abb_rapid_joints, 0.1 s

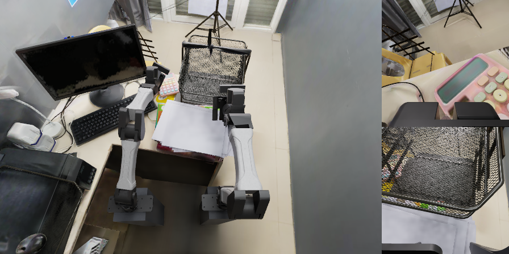R joints -1 72 72 -42 -1 -1, 334 -213 217, 73 0 -68, 0 -100 0, 74. L joints -8 150 125 -10 -3 23, 667 136 17, 81 -8 -58, -33 -88 -35, 0. Camera -121 -48 984, 46 -2 -89, -2 -100 1
T_ROB_R: MoveAbsJ [-0.8,72.4,71.8,-42.3,-0.5,-0.5], vmax, fine, tool0;
T_ROB_R: g_MoveTo 74.0;
T_ROB_L: MoveAbsJ [-8.5,149.8,125.0,-10.3,-2.5,23.1], vmax, fine, tool0;
T_ROB_L: g_MoveTo 0.0;

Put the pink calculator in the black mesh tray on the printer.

T_ROB_L: MoveAbsJ [-8.4,151.1,126.2,-9.0,1.6,28.8], vmax, fine, tool0;
